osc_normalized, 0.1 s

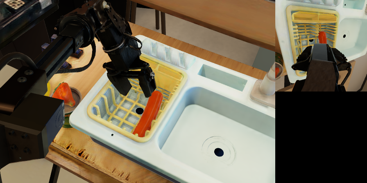R 356 23 111, -1 -46 -89, 4 -89 46, 46. Camera 33 -166 597, 52 30 -80, 50 -87 0

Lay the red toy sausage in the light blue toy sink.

[0.002, -0.006, -0.037, 0.001, -0.005, -0.001, -0.83]
